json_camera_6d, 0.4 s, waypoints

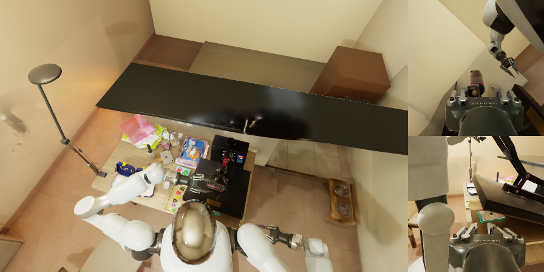R 287 507 1090, -82 -10 57, 44 -74 51, 23. L 43 258 1008, 97 23 3, -23 94 26, 53. Camera 1455, 1 -56 -83
{"right": {"position": [0.287, 0.507, 1.090], "rotation": [-0.371, -0.665, -0.648, 0.444, -0.740, 0.506], "gripper": 0.023}, "left": {"position": [0.043, 0.258, 1.008], "rotation": [-0.032, 0.259, -0.965, -0.227, 0.939, 0.259], "gripper": 0.053}}

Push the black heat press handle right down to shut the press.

{"right": {"position": [0.287, 0.507, 1.090], "rotation": [-0.371, -0.664, -0.649, 0.444, -0.741, 0.504], "gripper": 0.024}, "left": {"position": [0.036, 0.313, 1.031], "rotation": [-0.093, 0.373, -0.923, -0.221, 0.896, 0.385], "gripper": 0.052}}
